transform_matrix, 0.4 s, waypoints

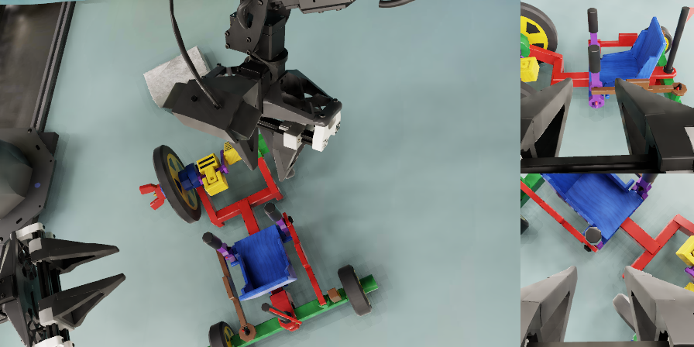R -27 -41 174, -49 19 -85, 36 93 0, 33. L -154 141 168, 44 -86 -25, -89 -45 1, 29. Camera -244 -205 707, 34 29 -89, 10 -96 -27
right matrix: -0.795 0.356 -0.491 -0.027 0.303 0.935 0.187 -0.041 0.525 0.000 -0.851 0.174; gripper: 0.033
left matrix: 0.121 -0.891 0.438 -0.154 -0.215 -0.454 -0.865 0.141 0.969 0.011 -0.246 0.168; gripper: 0.029

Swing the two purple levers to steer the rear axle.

right matrix: -0.803 0.332 -0.495 -0.039 0.283 0.943 0.174 -0.042 0.525 -0.001 -0.851 0.161; gripper: 0.032
left matrix: 0.120 -0.891 0.439 -0.154 -0.215 -0.455 -0.864 0.142 0.969 0.009 -0.246 0.168; gripper: 0.030
